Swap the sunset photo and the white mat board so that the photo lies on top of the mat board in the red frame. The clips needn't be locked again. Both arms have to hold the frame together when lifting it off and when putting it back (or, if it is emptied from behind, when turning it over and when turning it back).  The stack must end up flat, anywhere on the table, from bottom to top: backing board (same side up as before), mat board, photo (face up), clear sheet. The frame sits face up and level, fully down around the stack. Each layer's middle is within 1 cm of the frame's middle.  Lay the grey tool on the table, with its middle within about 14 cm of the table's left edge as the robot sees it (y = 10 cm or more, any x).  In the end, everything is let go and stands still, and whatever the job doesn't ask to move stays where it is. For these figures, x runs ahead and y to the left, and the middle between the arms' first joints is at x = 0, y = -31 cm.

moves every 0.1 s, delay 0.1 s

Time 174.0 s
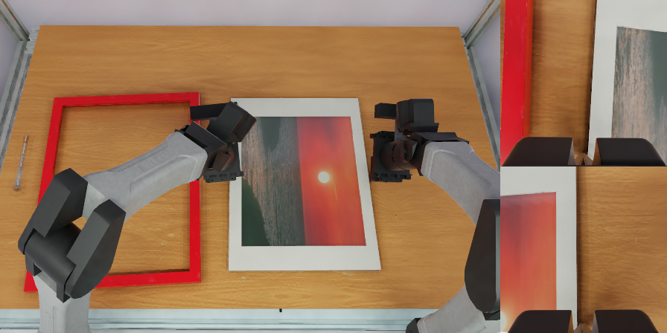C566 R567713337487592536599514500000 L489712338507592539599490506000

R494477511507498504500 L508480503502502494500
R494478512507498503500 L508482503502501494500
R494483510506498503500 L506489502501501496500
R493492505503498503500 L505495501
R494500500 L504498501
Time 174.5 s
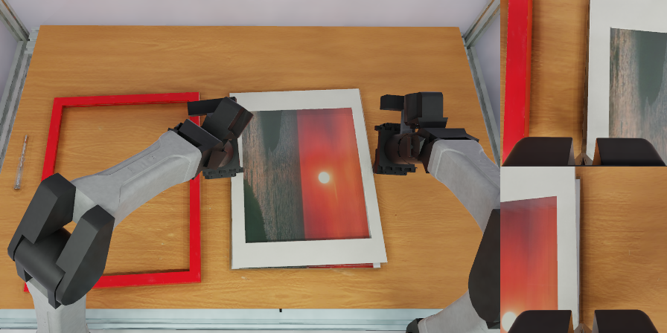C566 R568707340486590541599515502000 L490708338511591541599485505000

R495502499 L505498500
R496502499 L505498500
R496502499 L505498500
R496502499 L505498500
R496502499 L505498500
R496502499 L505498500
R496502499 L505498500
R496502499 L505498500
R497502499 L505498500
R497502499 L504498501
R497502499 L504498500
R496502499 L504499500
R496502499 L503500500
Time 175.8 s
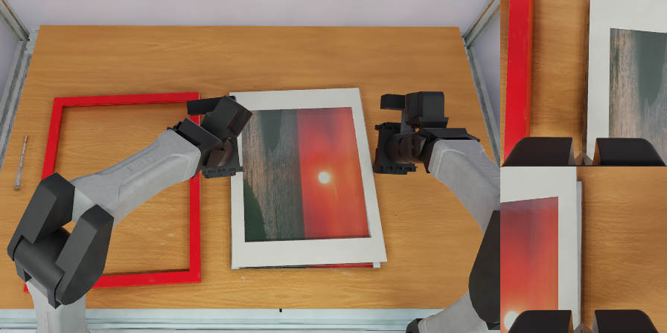C566 R568707340485590542599515502000 L489708339511591541599485505000

R496502499 L504500500
R496502499 L504500500
R496502499 L503499500
R496502499 L503500500
R496502499 L503500499
R496502499 L504500499
R496502499 L504500499
R496502499 L503500500
R496506499 L504504500
R495510499 L504507500
R495510498 L504508499
R495514494497500501500 L504511499
R496517491496500501500 L504514497
R495518490495500501500 L504515496
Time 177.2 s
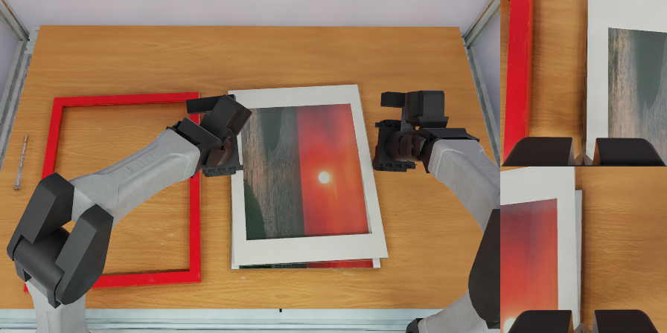C566 R568707343486588545599515502000 L490707340512590542599484505000

R496520488494499502500 L501519494
R496521487494499502500 L499522493497501501500
R495519487495499502500 L499523492496501501500
R494516486495498502500 L497524489495501502500
R493514487495498502500 L497524488495501502500
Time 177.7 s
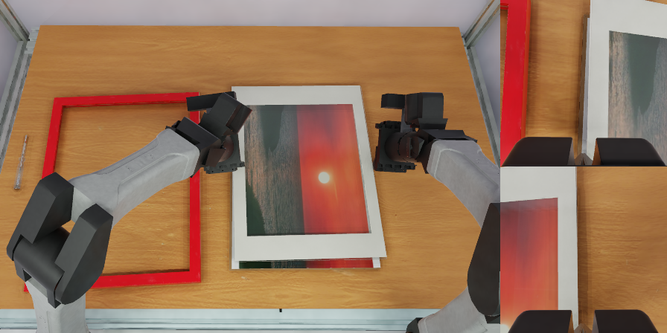C566 R569709343486588545599514501000 L491707342514588545598482505000

R493513488495498502500 L497524488495501502500
R493513488495499502500 L497524487495501502500
R493512488495499502500 L497524487494501503500
R493512488496499502500 L497523487494501503500
R493512488496499502500 L497523487495501502500
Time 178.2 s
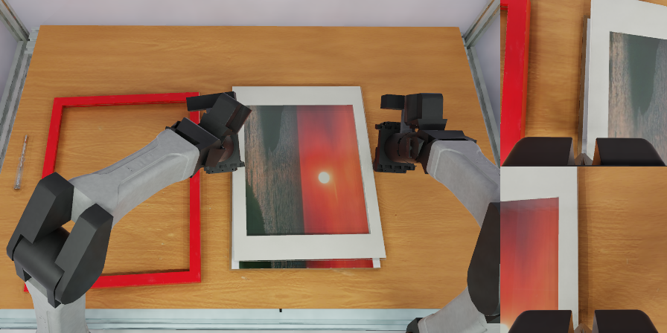C566 R569710343486589544599514501000 L491707342514588545598482504000

R493512488495499502500 L497523487495501502500
R493511489496499502500 L497523487494501503500
R493511489496499502500 L497523487494501503500
R493511489495499502500 L497523487494501503500
R493511489496499502500 L497522487495501502500
R493511489496498502500 L497523487495501502500
R493511489496499502500 L497523487494501503500
R493511489496499502500 L497523487494501503500
R493511489496499502500 L497522487495501502500
R493511489496499502500 L497522487494501503500
R500500500500500500500 L500500500500500500500
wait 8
R497502497498500501500 L499505496498501501500
R494503494497499502500 L498509493497501502500
R493504493496499503500 L498511491496501503500
R493504493496499503500 L498511491496501503500
R494505493496500502500 L499513491496501503500
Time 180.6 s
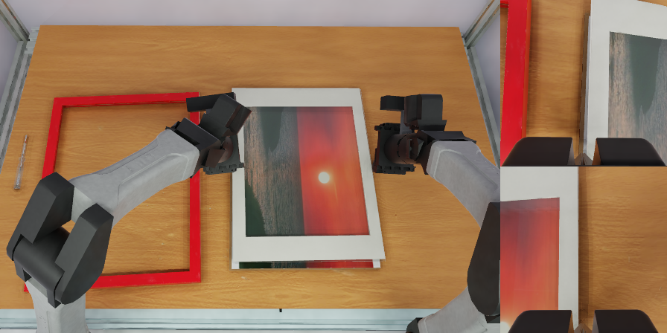C566 R568710342485589543599515502000 L490707341513589544598483505000

R495506493496500501500 L500515492496501503500
R495508492495500501500 L500518491495501503500
R496509493495500501500 L500520491495501503500
R496509494495500501500 L501521491495501504500
R496507495496500501500 L501521492495501504500
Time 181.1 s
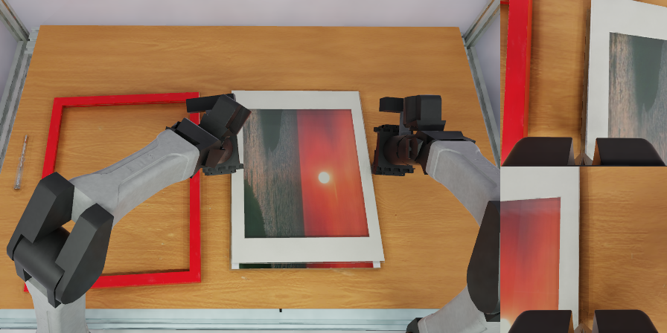C566 R568711341485590541599516502000 L490708341513589543599484505000

R496505496 L501519492495501503500
R497504497 L501516493496501503500
R497504497 L502515493497501502500
R497504497 L502515493497501502500
R497503497 L501513494497501502500
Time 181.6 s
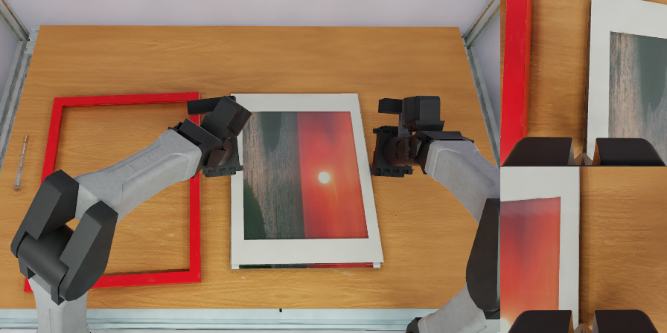C566 R568712341484590540599517502000 L490710340512590541599485505000

R497502498 L502509495
R497500499 L502504496
R497500499 L501504496
R497500499 L502504496
R497500500 L501504496
R497500500 L502504496
R498500499 L502504496
R497500500 L502504496
R497500500 L501504496
R497500500 L502504496
R497500499 L502504496
R497500499500500497500 L502504496500501502500
R496500500500500495500 L503504497502501504500
R494500499501500493500 L505504497503501505500
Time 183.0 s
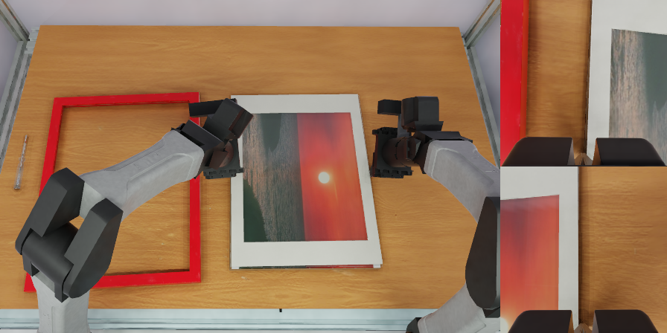C566 R568713340485591539599516501000 L490712340510591540599486505000

R492500499501500492500 L507504497504501505500
R490499499501500495500 L509504497503501503500
R488499499 L511504497
R488495500 L511500498502501499500
R488491500502499502500 L511497499502501497500
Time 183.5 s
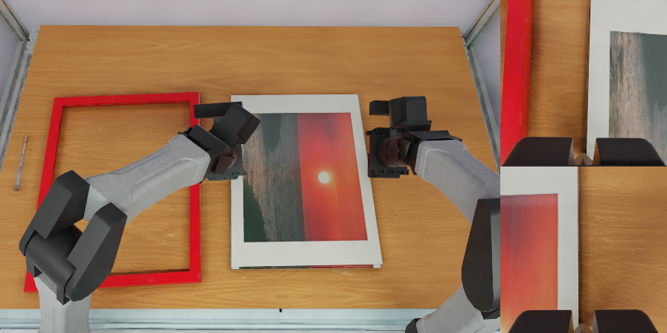C566 R568713340494592539600506501000 L490711340505589544600492504000

R488487501504499503500 L510493499502501496500
R488484502505499503500 L510490499502502496500
R488482502505499503500 L511488499503502495500
R488480502505499503500 L511487500503502495500
R491482502505499504500 L507487499502502496500
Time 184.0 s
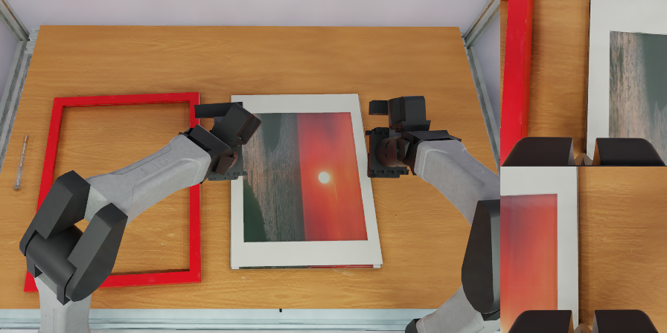C566 R568712340495592540600505500000 L490711340505589545600493504000

R494484503505499504500 L504487499502501496500
R495485504505499504500 L503487499501501496500
R495486503505498504500 L504487499501501496500
R495486503505499504500 L504487500501501496500
R495486503505499503500 L504487500502501496500
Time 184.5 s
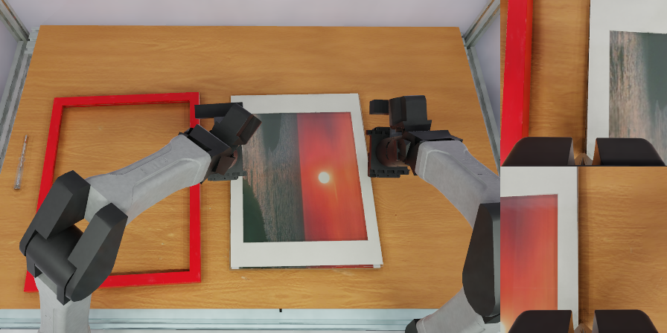C566 R567711340495592540600506500000 L489712339504590544600493504000

R496487503504499503500 L505486500502501496500
R496487503504499503500 L505486501502501496500
R496487503504499503500 L505486501502501496500
R496487503504499503500 L505486501502501496500
R496487503504499503500 L505486501502501496500
R496487503504499503500 L505486501502501496500
R496487503504499503500 L505486501502501496500
R496487503504499503500 L505486501502501496500
R496487503504499503500 L505486501502501496500
R496487503504499503500 L505486501502501496500
R504493505504499502500 L498492501500501498500
R512498506503499500500 L490498502499500500500
R516504506502498498500 L487503502498500502500
R519510505500499495500 L483509503498500505500
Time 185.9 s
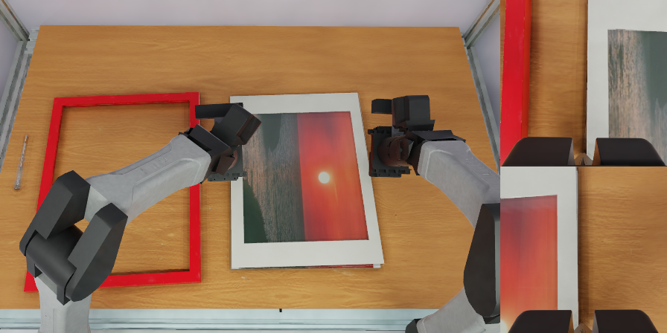C566 R568711340492591541600508501000 L490712339505590543600493503000

R518510504500499494500 L482508503499499506500
R516511503500500491500 L484513503500499507500
R514510503500501490500 L485517504500499509500
R514511503500501490500 L484517504500499509500
R512510503500501490500 L487517503501499508500
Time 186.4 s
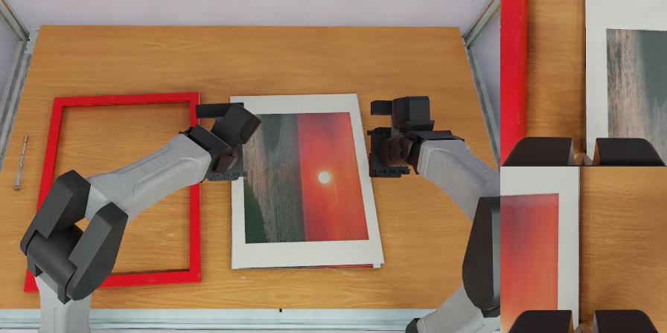C566 R568713341491591539600508503000 L490712339506590543600493502000

R509510503500501491500 L489516503501498507500
R509504503501501491500 L489510502502498507500
R509498503502502492500 L489504502503499506500
R509498503502502493500 L489504502502499505500
R509498503502502494500 L489505502502499505500
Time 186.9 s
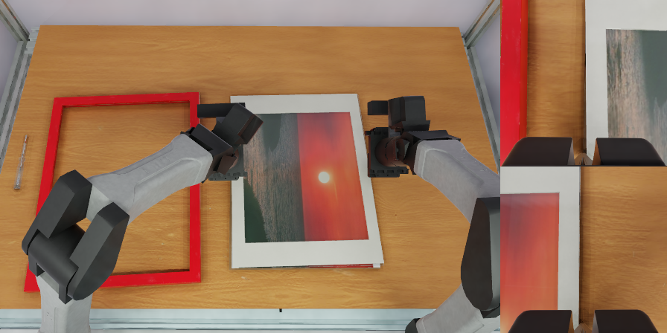C566 R568713341494592540600505503000 L490712339505590544600494502000

R509498503502501495500 L489505502502499505500
R509498503502501495500 L489505502502499505500
R509498503502501495500 L489505502502499505500
R509498503502501495500 L489505502502499505500
R509498503502501495500 L490505502502499505500
R508498502502501495500 L489505500501499505500
R507499501501501496500 L489506498500499505500
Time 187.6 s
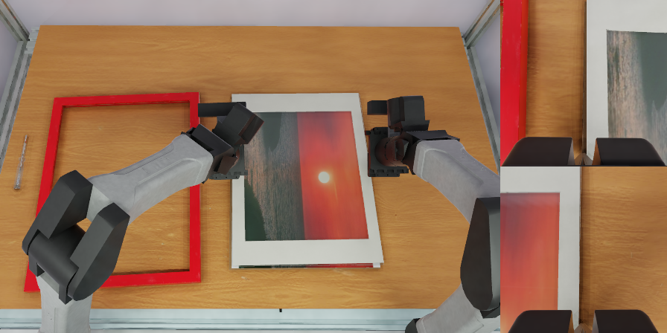C566 R568713341496591540600503503000 L490711340504589546600494502000

R507499500501501497500 L489506499499499504500
R507499500501501497500 L490504499499499503500
R507499500 L490504499499499503500
R507499499 L491504499499499503500
R506499499 L491504499499499503500
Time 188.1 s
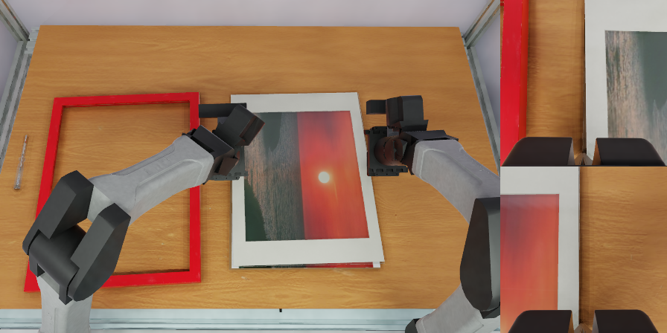C566 R568713342497591541600502503000 L490712340504589546600495501000

R506499499 L492504499
R505500498 L492504499
R505500498 L492504499
R504500498 L493504498
R503501497 L494504498
R502502497 L495504498
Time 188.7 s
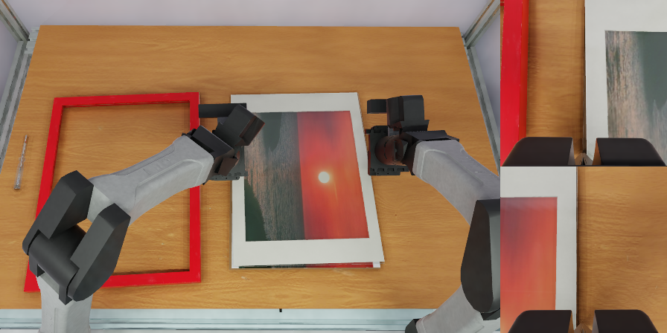C566 R569712342498591542600501503000 L490712340504589546600495501000

R502502498 L495504498
L495504498
L495504498
L495503498
L495503498
L495503498
L495504498
L495503498
R500499501 L492501499500499504500
R500499503501499500500 L489499499501498505500
R501498504 L487497501502498506500
R501497504 L487497501502498505500
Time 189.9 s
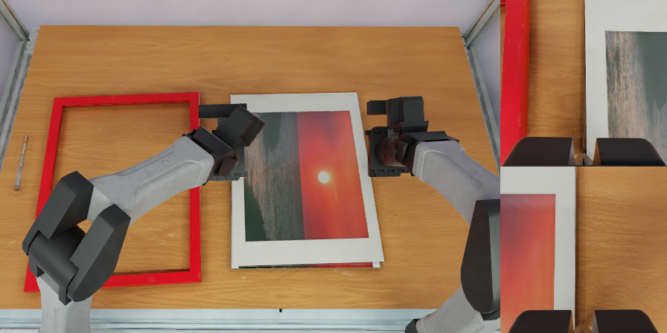C566 R569713341499591542600500503000 L489712340503588547600496502000

R501498504 L491498502502498504500
R501497505 L494499502502498503500
R500497504 L498499502502499503500
R500497504 L500499502503499503500
R501497505 L500499502502499502500
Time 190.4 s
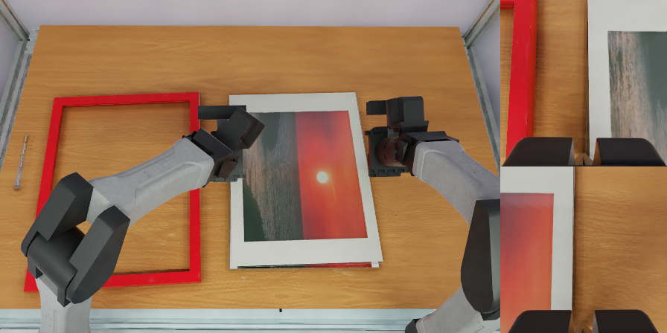C566 R569713341499591542600500504000 L488712340500588548600499502000

R501498504 L499499502
R500498504 L499499503
R500498504 L500499502
R500497504 L500499502
R500498504 L500499502
R500498504 L500499503
R500498504 L501499503
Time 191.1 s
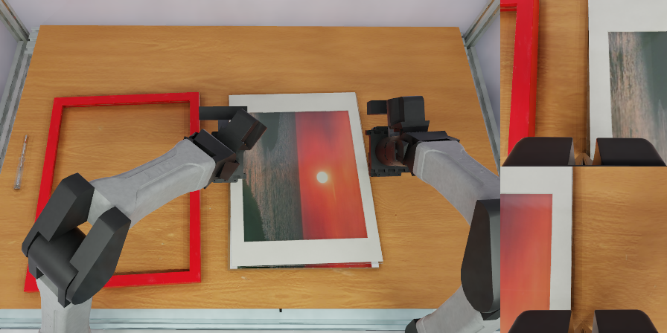C566 R570713342499591542600500504000 L487712339497587548600502502000

R500499503 L505498504
L506495504502500497500
L506494504502500497500
L506494504502499497500
L506495504502499497500
L504480504499499495500
L502465503496499494500
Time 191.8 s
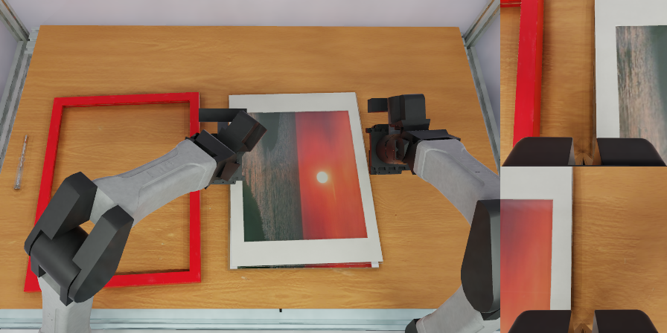C566 R570712343499590543600500504000 L486713339495588547600504503000

L503453503494499492500
L503447507495499490500
L505462507498499490500
L506477505500500492500
L505488501500501494500
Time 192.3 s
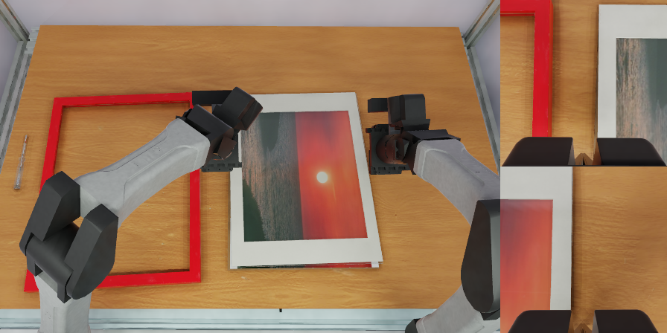C566 R570712343499590543600500504000 L485703339496592540600502505000

L504492500500500495500
L503495501501500496500
L502498500501500496500
L500498498
L498498495
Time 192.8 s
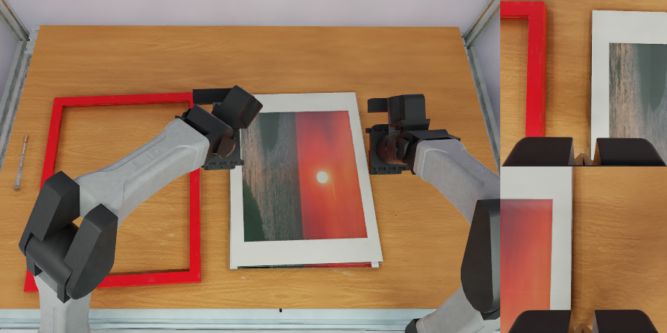C566 R570712343499590543600500504000 L487703341500591542600499504000

L498496496
L498496496
L498496496
L498495496
L499494497
L499493499
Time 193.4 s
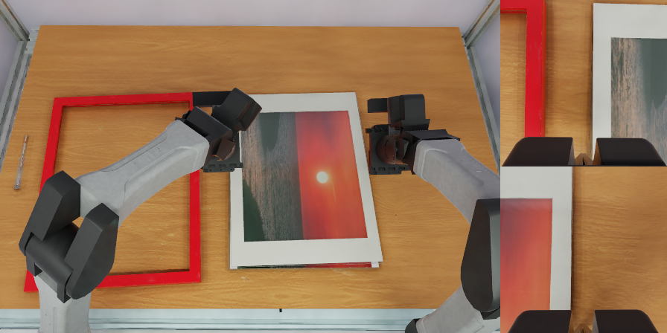C566 R570712343499590543600500504000 L487704340500592540600498504000

L499493500
L499496500
hold
hold
hold
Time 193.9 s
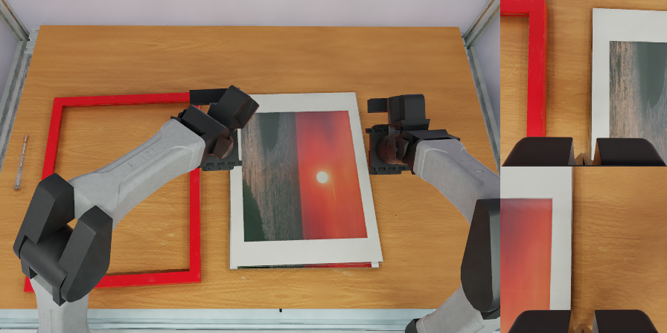C566 R570712343499590543600500504000 L487702340502591541600496504000

hold
L498510499
L496520499
L497527500
L498527501
L500522501
L501523500
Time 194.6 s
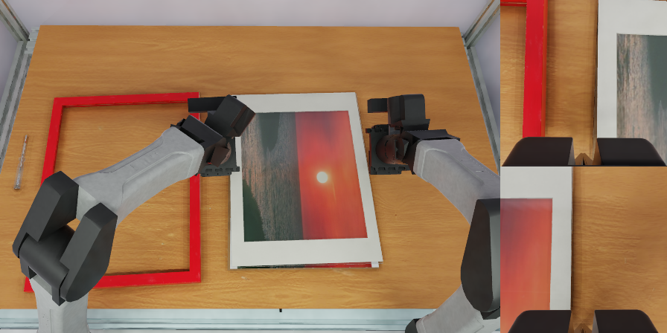C566 R570712343499590543600500504000 L486708339502591542600496505000

L502525500
L501525499497501502500
L502523498497500503500
L504521498496500503500
L504513498497500502500
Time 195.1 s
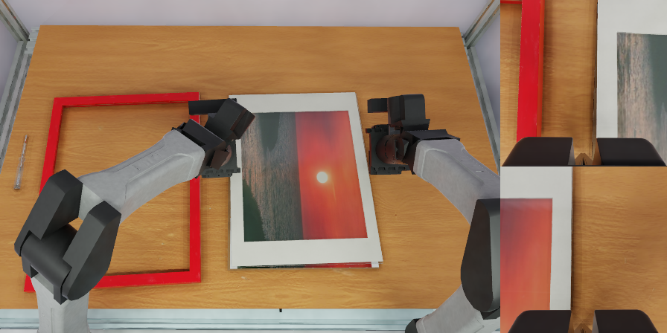C566 R570712343499590543600500504000 L486710340503590543600495505000

L506504499497501502500
L506502500
L509501504
L509502506
L509503505
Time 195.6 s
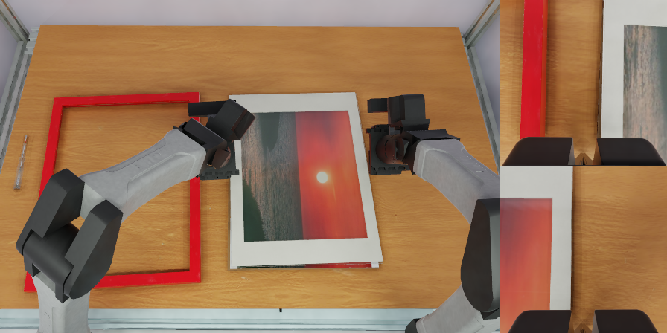C566 R570712343499590543600500504000 L485711338501592540600497505000

L509504505
L509504505
L506505504
L503507501
L502505500
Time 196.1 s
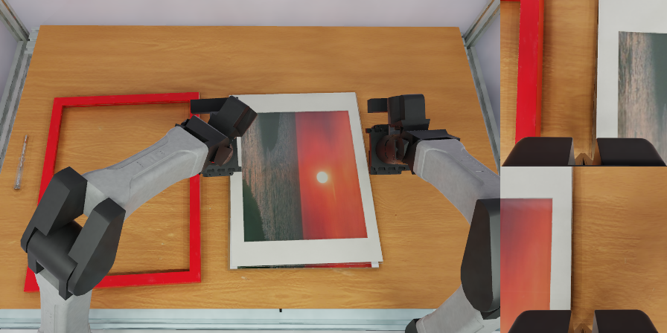C566 R570712343499590543600500504000 L486711340501591540600496505000

L502502500
L502499500
L502499500
hold
hold
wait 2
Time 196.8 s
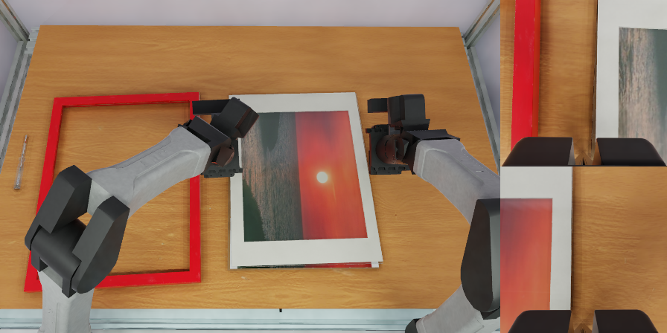C566 R570712343499590543600500504000 L487712340501592540600497505000

hold
R492500500501500501500 L501499500502500501500
R485500500502499501500 L502499500504500503500
R479500499501498503500 L503499500505500504500
R475500496500497504500 L501499502505499505500
R479501495499498504500 L500500502504499504500
R481501496499498504500 L503499503504499501500
R480501496499498505500 L506499503503499499500
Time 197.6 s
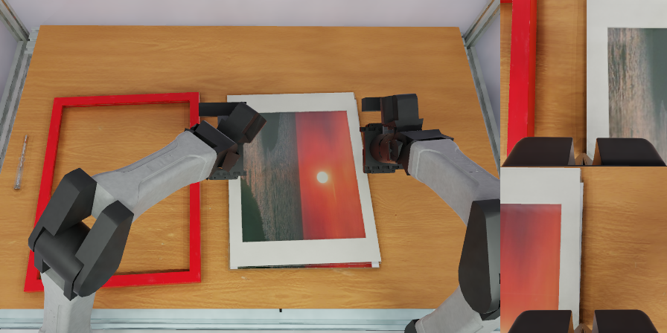C566 R566712344497590544600501504000 L488712340498590543600500503000

R480500496499497505500 L508499502503499498500
R480500496499497505500 L511499501503500497500
R484501496499497504500 L510499500502500497500
R486501496499498503500 L508500498
R488501496499498502500 L507500498501500498500
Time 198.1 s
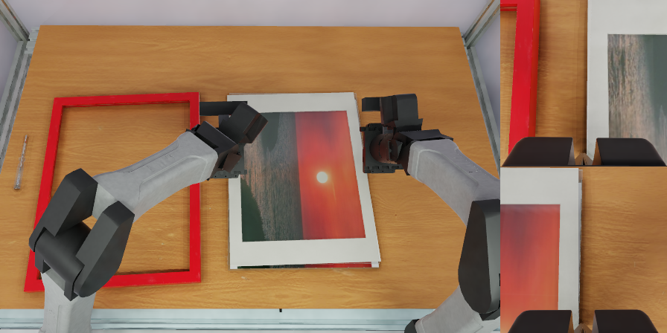C566 R566712344498590545600500503000 L488711341497589546600501504000

R488501496 L507500498
R488501496 L507501498
R487501496499498503500 L507501498
R487501496499498503500 L506501498
R487501496499498503500 L506501497
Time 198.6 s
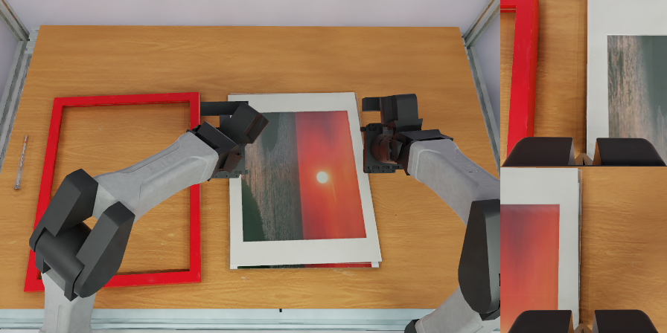C566 R567712344499589545600499503000 L488711341497588547600501504000

R487501496499498504500 L505501497
R488501496499498504500 L506501496
R489501496499498504500 L506502495
R489501496499498504500 L506501496
R490501497499498504500 L507500496498501498500
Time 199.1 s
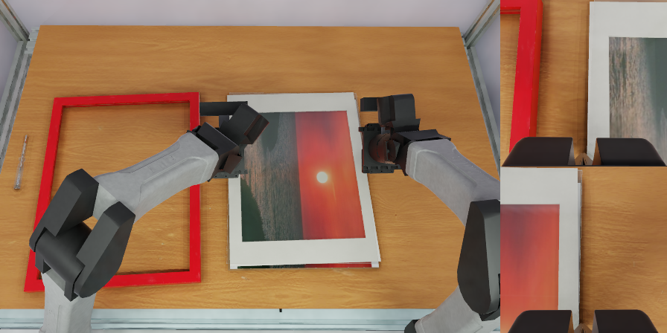C566 R566712344500589545600499503000 L488711341496588547600502505000

R491501497499498504500 L507499496498501498500
R491501497499498504500 L507499497
R491501497499498504500 L507499497499501498500
R491501497499498504500 L507499497499501498500
R491501497499498504500 L507499497499501498500
R491501497499498504500 L507499497499501498500
R491501497499498504500 L507499497498501497500
R491501497499498504500 L507499497498501497500
R491501497499498504500 L507499497499501497500
R490500498499498505500 L509499498498501496500
R489500499499498507500 L510499499498501494500
R487500499499498508500 L512498499497501492500
R486500499499497510500 L513498499496502491500
R485496500500497511500 L514494500497502490500
R485492501501497511500 L514490501498502489500
R485489502502497510500 L515487501499502489500
R485486503503497510500 L515484501499502489500
R485483504504497510500 L515481502500502488500
